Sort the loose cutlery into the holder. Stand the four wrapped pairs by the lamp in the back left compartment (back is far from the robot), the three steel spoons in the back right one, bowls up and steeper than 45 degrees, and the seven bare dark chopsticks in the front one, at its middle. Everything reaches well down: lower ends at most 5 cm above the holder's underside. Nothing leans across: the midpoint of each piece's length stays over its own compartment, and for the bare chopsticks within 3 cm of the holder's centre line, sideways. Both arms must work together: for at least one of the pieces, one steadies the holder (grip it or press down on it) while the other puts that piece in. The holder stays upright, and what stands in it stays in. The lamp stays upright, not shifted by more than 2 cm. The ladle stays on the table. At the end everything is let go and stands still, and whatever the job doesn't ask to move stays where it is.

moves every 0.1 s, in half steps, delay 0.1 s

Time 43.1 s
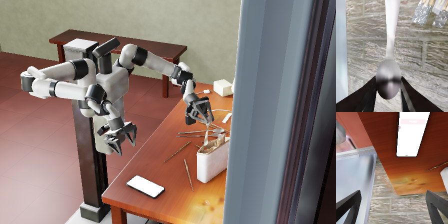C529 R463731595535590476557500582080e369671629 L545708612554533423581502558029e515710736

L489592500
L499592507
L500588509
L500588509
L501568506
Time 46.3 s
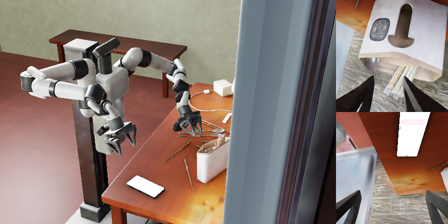C529 R463731595535590476557500582080e369671630 L536741642543558431575520564037e509714765

L521536614528464538494
L520536612529464540494e475434542
L522532611528462538500e475438533
L526534616530460537500
L519538614529462540500
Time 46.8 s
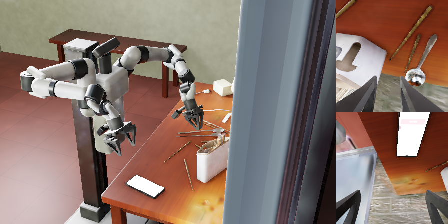C529 R463731595535590476557500582080e369671630 L540751669533586461542524587029e503700775

L516540613530464541495
L516536613529466540495
L513538611527466540500
L510540610527466540500
L513558586521474532500
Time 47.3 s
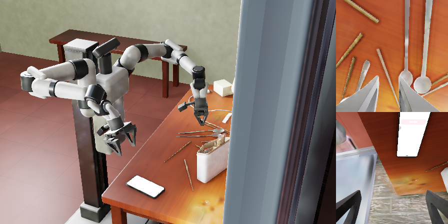C529 R463731595535590476557500582080e369671630 L545761697506599489503510599025e500695779

L517574562515484524500
L509572533509494516500
L499556507504500509500
L495526494
L496508495
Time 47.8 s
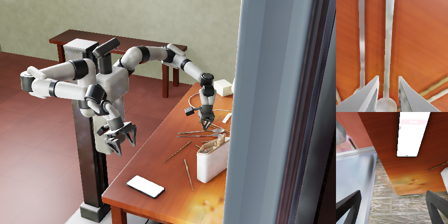C529 R463731595535590476557500582080e369671630 L549775709493600499490500599025e502700778

L495500498
L496500500
L497500497
hold
L497500497
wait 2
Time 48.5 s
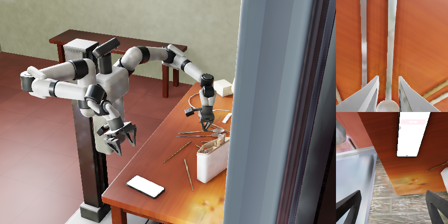C529 R463731595535590476557500582080e369671630 L549776709492600499491500600025e502701778

hold
L496504502
L494506501502502499500
L494508501499504498500
L494510501
L489514500501502502500
L490510498
L495510498
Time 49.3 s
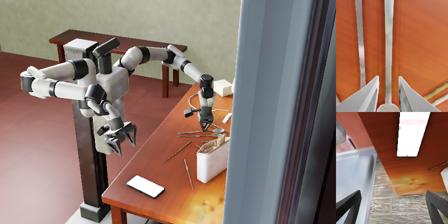C529 R463731595535590476557500582080e369671630 L548777709493600501493499600025e502701778

L498512501
L498514501
L497512497
L497512497
L498514496
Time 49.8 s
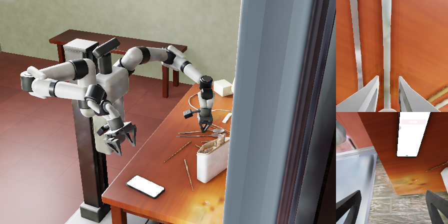C529 R463731595535590476557500582080e369671630 L547779709494600501494498600025e502702778

L498516496
L498512496
L497512497
L500500500500500500500
hold
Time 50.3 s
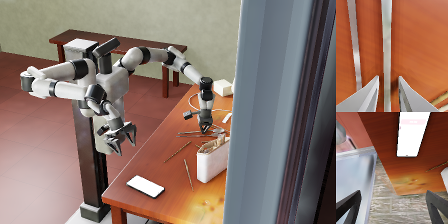C529 R463731595535590476557500582080e369671630 L547780709494600501494498600025e502703777

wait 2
L500502500500500500475
L498502501500500500475
L499502503500498500489
L501502502500498500493
L500502500500500500493
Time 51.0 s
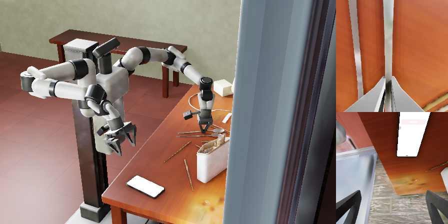C529 R463731595535590476557500582080e369671630 L547780709494600501494498600007e502702777

L500500500500500500493
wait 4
L497482499
L495464498
L496428467495506489493
L509396441492512477493
L513388408486520465493
L521392392485520456493
L513394378482524455493
